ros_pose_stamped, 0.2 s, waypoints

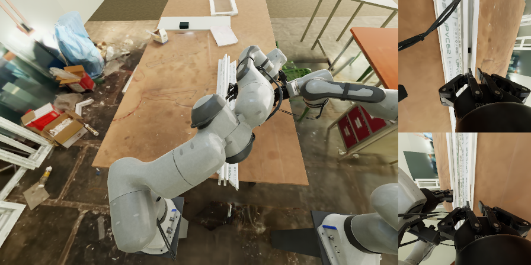R 612 -67 101, -1 82 -58, 0 -58 -82, 32. L 622 93 114, -2 57 -82, 1 82 57, 21. Camera -64 162 838, 52 9 -85, 10 -99 -4
right_pose: {position: {x: 0.6116, y: -0.0673, z: 0.1013}, orientation: {x: -0.888, y: -0.002, z: 0.005, w: 0.460}}
right_gripper: {position: 0.0318}
left_pose: {position: {x: 0.6217, y: 0.0930, z: 0.1137}, orientation: {x: -0.002, y: -0.954, z: -0.301, w: 0.009}}
left_gripper: {position: 0.0208}

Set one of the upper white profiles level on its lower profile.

right_pose: {position: {x: 0.6119, y: -0.0672, z: 0.1021}, orientation: {x: -0.887, y: -0.001, z: 0.005, w: 0.463}}
right_gripper: {position: 0.0323}
left_pose: {position: {x: 0.6225, y: 0.0933, z: 0.1141}, orientation: {x: -0.002, y: -0.953, z: -0.303, w: 0.007}}
left_gripper: {position: 0.0213}
